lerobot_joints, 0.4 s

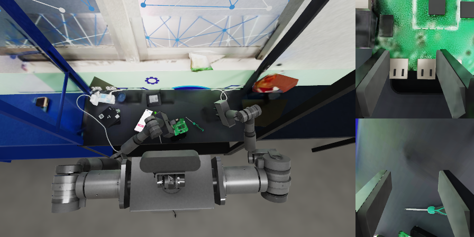R joints 119 -73 -95 -116 32 113 86, 419 -282 142, 42 20 -88, -80 -38 -47, 34. L joints -97 -105 152 -109 -2 102 5, 350 1 68, 14 -37 -92, -93 -36 1, 33. Camera -10 -11 1280, 33 -2 -95, -3 -100 1
{"right_j1.pos": 119.4, "right_j2.pos": -72.6, "right_j3.pos": -95.4, "right_j4.pos": -115.9, "right_j5.pos": 32.3, "right_j6.pos": 113.2, "right_j7.pos": 86.0, "right_grip.pos": 43, "left_j1.pos": -96.7, "left_j2.pos": -104.8, "left_j3.pos": 152.1, "left_j4.pos": -108.8, "left_j5.pos": -1.7, "left_j6.pos": 101.6, "left_j7.pos": 5.5, "left_grip.pos": 41}

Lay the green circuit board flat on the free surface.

{"right_j1.pos": 119.4, "right_j2.pos": -72.5, "right_j3.pos": -95.4, "right_j4.pos": -115.9, "right_j5.pos": 32.3, "right_j6.pos": 113.2, "right_j7.pos": 86.0, "right_grip.pos": 43, "left_j1.pos": -107.3, "left_j2.pos": -108.8, "left_j3.pos": 148.4, "left_j4.pos": -91.2, "left_j5.pos": -7.9, "left_j6.pos": 92.1, "left_j7.pos": 3.6, "left_grip.pos": 0}
